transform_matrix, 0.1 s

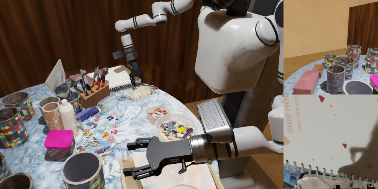R 274 -346 48, -20 35 -91, -86 -50 -1, 54. L 420 328 244, 93 -25 -28, -26 -97 2, 62. Camera 454 607 605, -17 -82 -55, -98 20 0
right matrix: 0.463 -0.863 -0.200 0.274 -0.788 -0.505 0.352 -0.346 -0.405 -0.005 -0.914 0.048; gripper: 0.054
left matrix: 0.274 -0.256 0.927 0.420 -0.054 -0.966 -0.251 0.328 0.960 0.019 -0.279 0.244; gripper: 0.062

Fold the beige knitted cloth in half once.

right matrix: 0.478 -0.864 -0.158 0.276 -0.819 -0.503 0.277 -0.360 -0.319 -0.003 -0.948 0.062; gripper: 0.056
